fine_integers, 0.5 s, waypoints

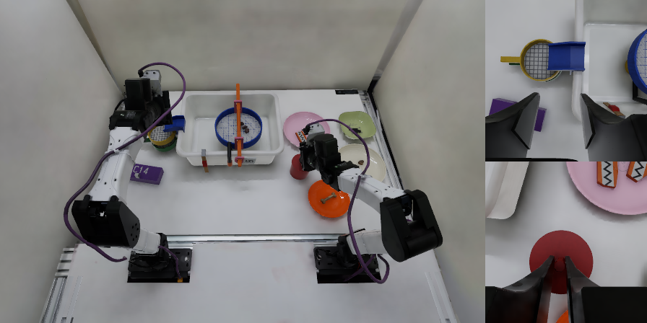R 338 -192 97, 76 23 -61, 29 -96 0, 12. L 399 296 270, 79 2 -61, 4 -100 2, 46. Camera -201 36 959, 52 0 -85, -1 -100 0
33797,-19199,9651,-26809,-4000,-13225,1219,39877,29585,27017,28119,787,13921,4596

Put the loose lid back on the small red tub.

33744,-19254,9490,-26952,-3950,-13093,4546,39802,29577,26927,28178,832,13874,4600
